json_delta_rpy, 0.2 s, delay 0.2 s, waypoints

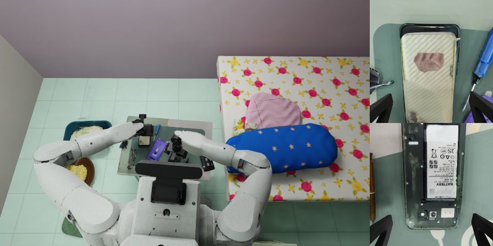R 389 20 34, -23 5 -97, 24 97 -1, 90. L 516 235 59, 21 2 -98, 7 -100 0, 84. Camera 34 -45 1362, 40 2 -92, 7 -100 1

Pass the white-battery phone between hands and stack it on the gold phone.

{"right": {"position": {"x": -0.2, "y": 2.0, "z": -12.3}, "rotation": {"roll": 0.6, "pitch": 0.0, "yaw": -0.1}, "grip": 0.99}, "left": {"position": {"x": 0.3, "y": 0.0, "z": 0.4}, "rotation": {"roll": -0.1, "pitch": -0.4, "yaw": -0.5}, "grip": 0.94}}
